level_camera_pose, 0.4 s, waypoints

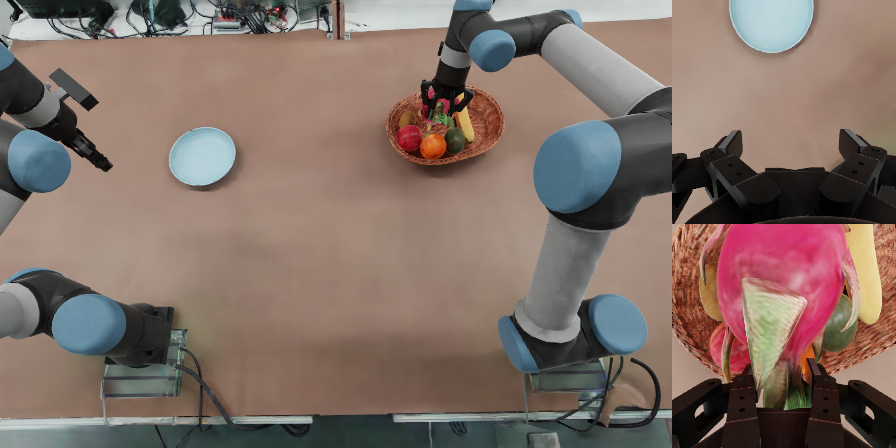R 251 903 658, -8 95 -30, 96 -1 -28, 35. L -526 712 435, 0 100 3, 77 2 -64, 85. Camera 1053, -3 93 36, 100 3 0
R563726414492595470596499472035 L368678359500600503577502436085

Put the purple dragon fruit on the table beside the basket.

R563704414492595470596499472000
